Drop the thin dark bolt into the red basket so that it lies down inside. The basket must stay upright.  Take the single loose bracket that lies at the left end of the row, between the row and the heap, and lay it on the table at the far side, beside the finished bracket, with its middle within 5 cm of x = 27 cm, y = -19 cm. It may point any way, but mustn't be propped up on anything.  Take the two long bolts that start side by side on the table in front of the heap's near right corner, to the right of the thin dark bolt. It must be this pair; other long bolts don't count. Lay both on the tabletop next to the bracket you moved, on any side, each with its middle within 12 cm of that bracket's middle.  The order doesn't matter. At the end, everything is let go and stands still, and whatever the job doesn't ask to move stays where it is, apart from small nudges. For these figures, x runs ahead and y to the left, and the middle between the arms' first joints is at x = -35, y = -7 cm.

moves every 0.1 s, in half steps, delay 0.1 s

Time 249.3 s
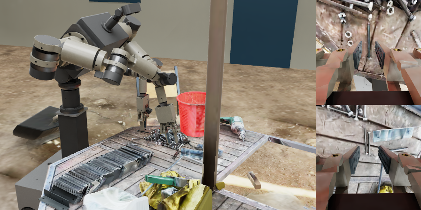C520 R518698651523597489589475462033e460586622 L479710721500600500460500408023e495634783

L501520502
L501518502
L500512500e506494498
L500508500e508492497
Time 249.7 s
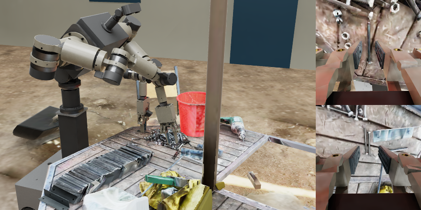C520 R518698651523597489589475462033e460586622 L479714721500600500460500408023e494635783

L503504501500500500477
L500502500500500500477
L500500500500500500487
L500500500500500500494
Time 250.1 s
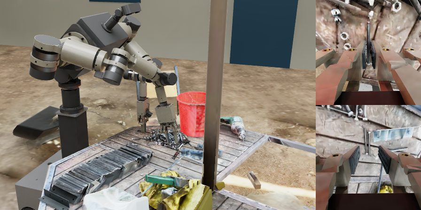C520 R518698651523597489589475462033e460586622 L479715721500600500460500408007e495634783

L500500500500500500494
L500500500500500500494
L500492500
L500484500
L500478500
L500474500
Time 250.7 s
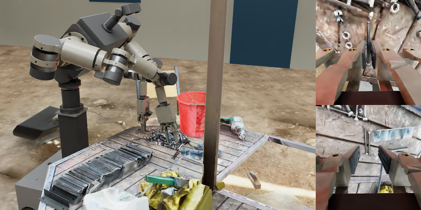C520 R518698651523597489589475462033e460586622 L479712721500600500460500408007e496634783

L499474498
L499474498
L502478499
L502482499
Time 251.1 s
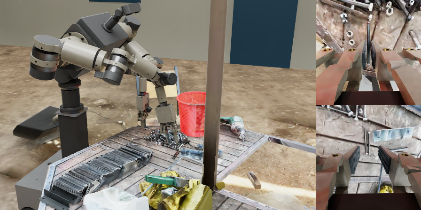C520 R518698651523597489589475462033e460586622 L479707721500600500460500408007e497632782

L499490498
Le507490495
Le506490498
hold
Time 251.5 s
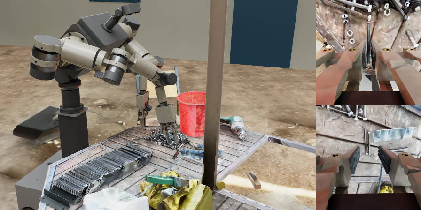C520 R518698651523597489589475462033e460586622 L478705721500600500460500408007e498630782

hold
hold
L511492496499498498494e504496501
L542468487495494498494e517484505
L578434474489488498494e533470509
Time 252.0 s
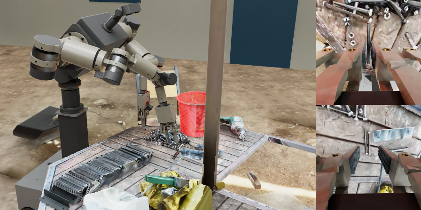C520 R518698651523597489589475462033e460586622 L481703720501600499462499408007e499629782

L607402465483486495494e545456513
L624374465479484495494e550446516
L629350470475484494494e552438521
L625334476473486495494e551432522
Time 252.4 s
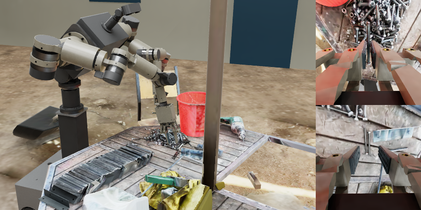C520 R518698651523597489589475462033e460586622 L504680714504599486472487405007e508619785

L611330483473488495494e544430522
L593338492473490495494e537436520
L572358499475492496494e529446521
L550388503482496496494e521458516
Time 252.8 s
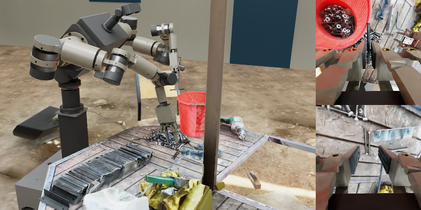C520 R518698651523597489589475462033e460586622 L526645711509594467479469407007e517606790

L527432503489498498494e512474510
L509476501e504490505
L503496501
hold
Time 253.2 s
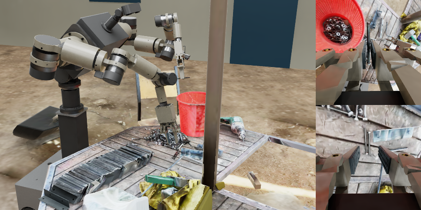C520 R518698651523597489589475462033e460586622 L531634711511591460480463409007e520602792

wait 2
L513520495499490504494e497512499
L547574494499462515494e489542498
L580646503501430527494e476576498
L593702528508414529494e463596499
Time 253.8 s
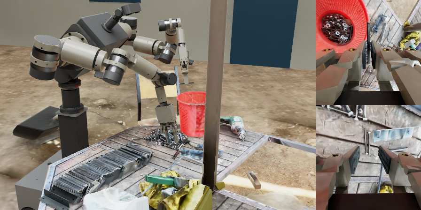C520 R518698651523597489589475462033e460586622 L539645710512592462503461408007e518608792

L579724558515416522494e456596501
L550702573516432515494e457582505
L523634558512460509494e470552505
L505552526506486504494e488520502
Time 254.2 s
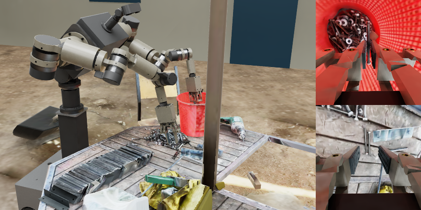C520 R518698651523597489589475462033e460586622 L554686722516596478556473422007e510625792

L500510506
hold
hold
hold
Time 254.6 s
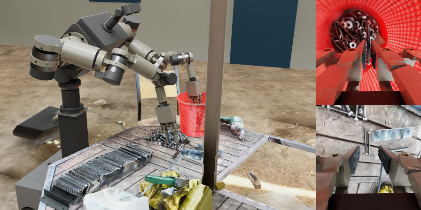C520 R518698651523597489589475462033e460586622 L555690724515597480560475424007e509627792

L500498500500500500514
L500498500500500500514
L499498498500500500512
hold
hold
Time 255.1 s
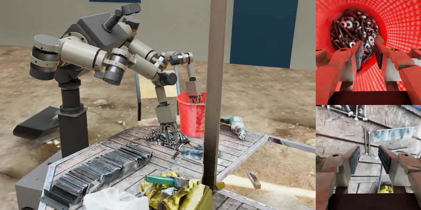C520 R518698651523597489589475462033e460586622 L555690724515597480559475423020e509627792

hold
hold
hold
L501482497e506490500
L505434492496502506500e522460496
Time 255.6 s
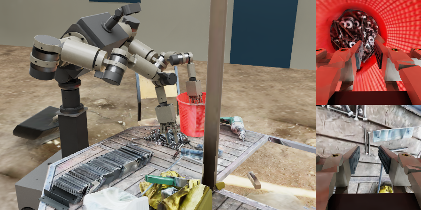C520 R518698651523597489589475462033e460586622 L554689723515597480560475424020e510625792

L505382485493504509500e537428491
L498354482493506509500e539410490
L489360483492510507500e531412491
L491404488493508505500e518440496
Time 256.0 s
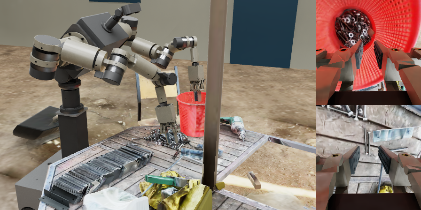C520 R518698651523597489589475462033e460586622 L553665721507597476558476422020e516612790

L499462496e506474498
L500492500
hold
hold
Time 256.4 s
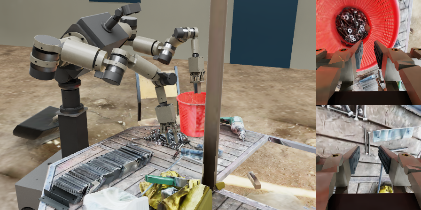C520 R518698651523597489589475462033e460586622 L553657720505596473557475421020e518606790

hold
hold
hold
hold
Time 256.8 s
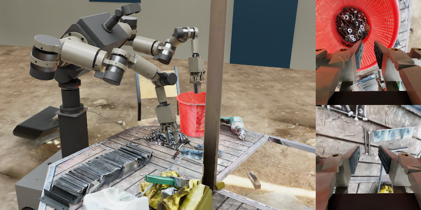C520 R518698651523597489589475462033e460586622 L553657720505596473557475421020e518606790

hold
hold
hold
hold
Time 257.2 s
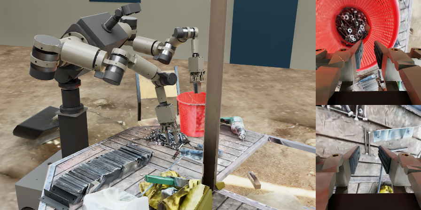C520 R518698651523597489589475462033e460586622 L553657720505596473557475421020e518606790

hold
hold
hold
hold
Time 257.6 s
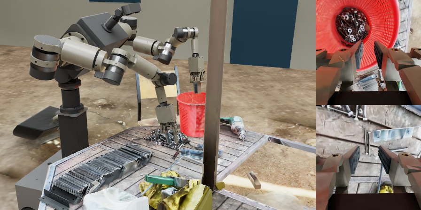C520 R518698651523597489589475462033e460586622 L553657720505596473557475421020e518606790

done
